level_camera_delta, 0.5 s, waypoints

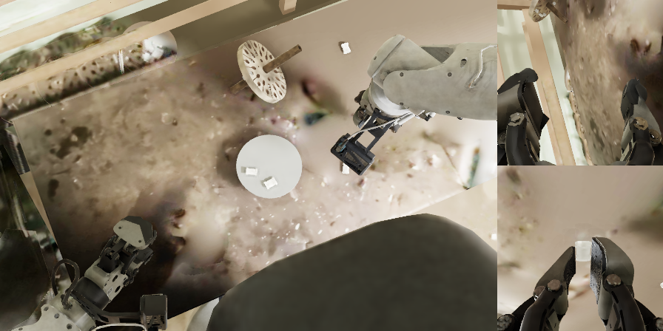R 231 938 265, 1 100 -1, -76 1 65, 13. L -171 854 41, 55 43 72, -9 89 -46, 74. Camera 981, 0 98 19, 100 0 0

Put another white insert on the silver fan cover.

R393455471501477501487 L500500500500500499501
